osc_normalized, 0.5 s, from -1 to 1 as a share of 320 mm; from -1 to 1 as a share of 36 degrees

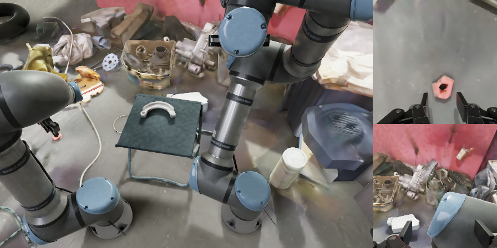R 271 -177 561, 79 -21 -58, -18 -98 11, 88. L 372 542 46, 0 0 -100, -54 -84 0, 45. Camera -341 -3 971, 63 -4 -78, -4 -100 2

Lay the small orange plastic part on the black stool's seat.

[0.000, 0.000, 0.000, 0.000, 0.000, 0.000, -1.00, 0.004, -0.015, -0.029, 0.001, -0.001, 0.033, -0.32]
